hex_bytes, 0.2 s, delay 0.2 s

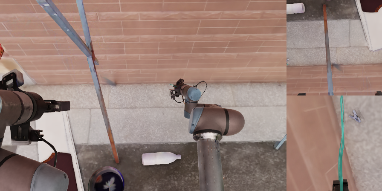R 229 1312 805, -24 74 63, -28 57 -77, 5. L -286 593 296, 2 88 48, -100 1 2, 88. Camera 1631, 0 87 49, 100 0 0

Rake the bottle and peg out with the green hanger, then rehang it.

7A996E714800800800FFF800800800800800800000
